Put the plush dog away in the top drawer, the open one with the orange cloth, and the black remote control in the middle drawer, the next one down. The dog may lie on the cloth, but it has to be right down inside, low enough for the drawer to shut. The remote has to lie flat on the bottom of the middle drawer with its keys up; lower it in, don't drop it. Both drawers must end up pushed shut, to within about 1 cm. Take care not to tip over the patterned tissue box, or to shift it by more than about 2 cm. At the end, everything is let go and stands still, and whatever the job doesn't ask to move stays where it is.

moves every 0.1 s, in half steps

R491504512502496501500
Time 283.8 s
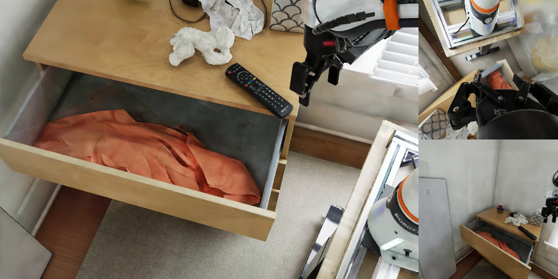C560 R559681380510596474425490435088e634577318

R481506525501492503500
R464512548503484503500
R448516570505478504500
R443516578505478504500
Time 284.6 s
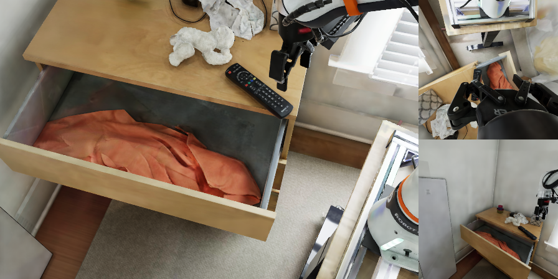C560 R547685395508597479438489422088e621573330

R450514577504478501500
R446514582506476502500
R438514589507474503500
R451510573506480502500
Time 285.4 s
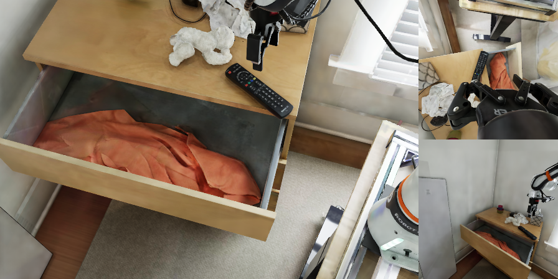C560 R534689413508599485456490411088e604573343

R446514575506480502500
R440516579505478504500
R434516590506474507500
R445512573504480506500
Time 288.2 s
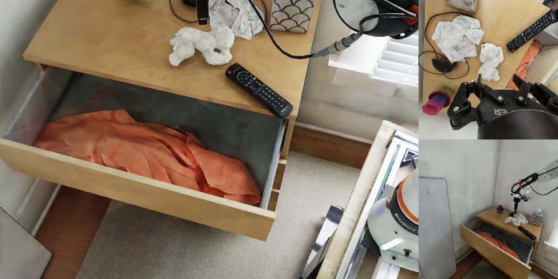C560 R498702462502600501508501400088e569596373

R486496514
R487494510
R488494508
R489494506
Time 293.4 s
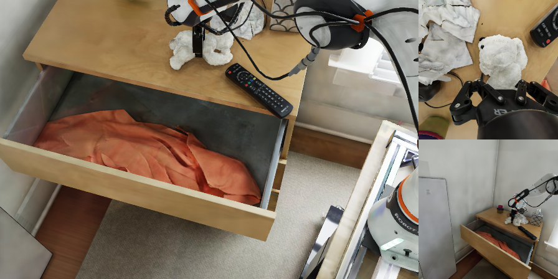C560 R496738466500600500493500400075e560615384

R505500498501500498460
R506502496501500498460
R506502496501500498460
R506502496500500500460
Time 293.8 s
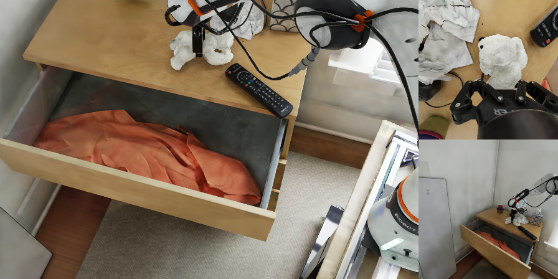C560 R496738467500600500493500400074e560615384

R506502496
R506500496
R506500496
R504500495
R503500497
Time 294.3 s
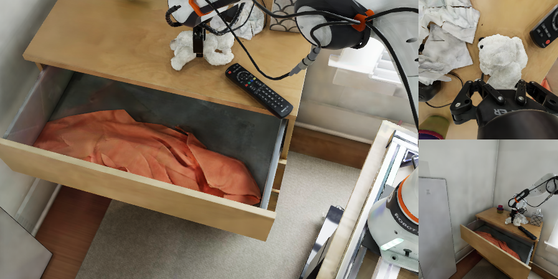C560 R497738466500600500493500400074e560614383

hold
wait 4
R500470500
R500440500
R499394493
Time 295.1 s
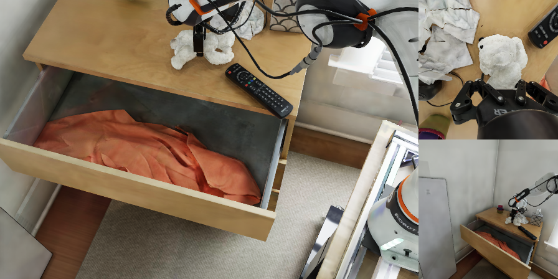C560 R497736466500600500493500400074e561612382

R499356487
R497368458501502498490
R498396430503506497490
R497430406506508496490
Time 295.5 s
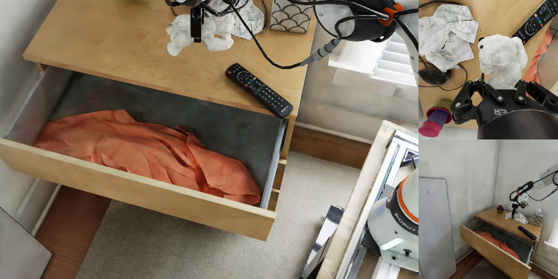C560 R495719462499600501492501400074e565603377

R499462422504506495490
R498476424505508498490
R497484428507508499490
R495486421509510499490
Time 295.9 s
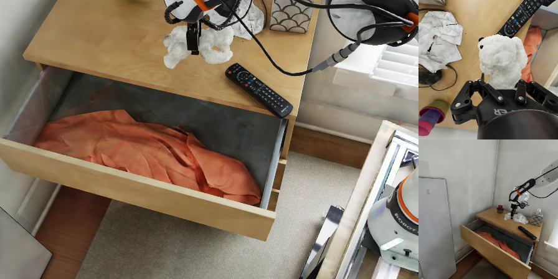C560 R495717449502600502489502401074e566596370

R494486435508508501490
R492482430510508502490
R492480428510508502490
R493480420511510500490
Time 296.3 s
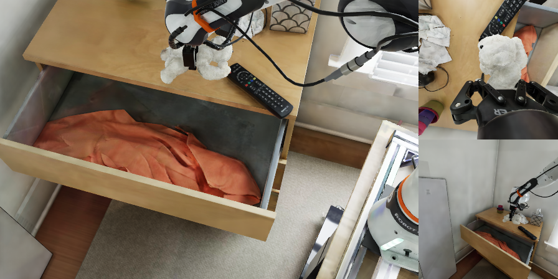C560 R494718437503600505486506401074e567592364

R494480435508508501490
R491480432510508502490
R491480432510508502490
R488482422510510502490
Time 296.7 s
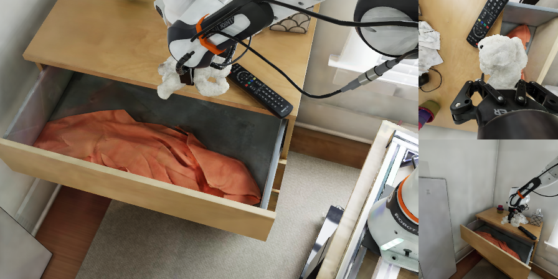C560 R493718425504600508483509402074e569588358

R489482437507508503490
R487484435509508504490
R487486435509508504490
R487488426510510502490
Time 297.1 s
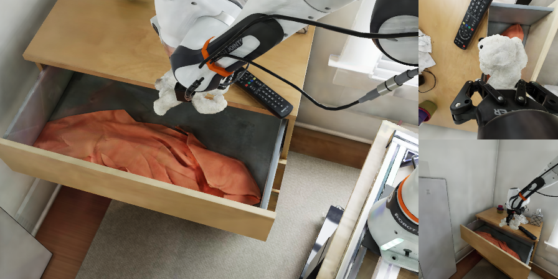C560 R492718412505599511479512403074e570586353

R487488441507508503490
R486506445507508503490
R487524452509508504490
R488540450510508502490
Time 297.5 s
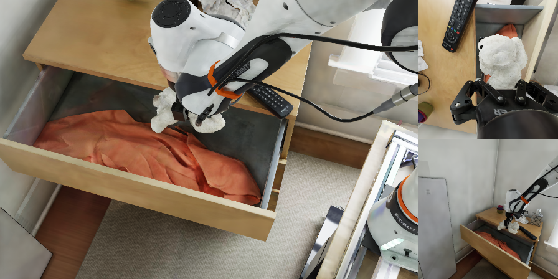C560 R491721401506599514476515404074e571585349

R486532464507506503490
R483550484506504502490
R481566503506504502490
R481584514506504502490
